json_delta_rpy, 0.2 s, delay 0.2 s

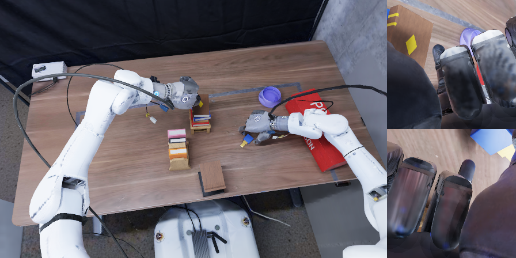R 521 -236 35, 7 -6 -100, -80 -60 -2, 45, tips -56 -138 240, -52 -192 241, -25 -147 137, -3 -149 134, 15 -155 126. L 647 17 242, 81 -14 -57, -17 -99 0, 79, tips -83 121 228, -86 216 227, -35 153 129, -16 156 127, 5 164 120. Camera 117 77 1038, 43 -8 -90, -18 -98 0

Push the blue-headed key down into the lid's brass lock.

{"right": {"position": {"x": -1.1, "y": 0.7, "z": 0.6}, "rotation": {"roll": 0.1, "pitch": -0.3, "yaw": 0.2}, "grip": 0.50, "thumb": {"thumb_x": -0.4, "thumb_y": 0.9, "thumb_z": 0.1}}, "left": {"grip": 0.87}}
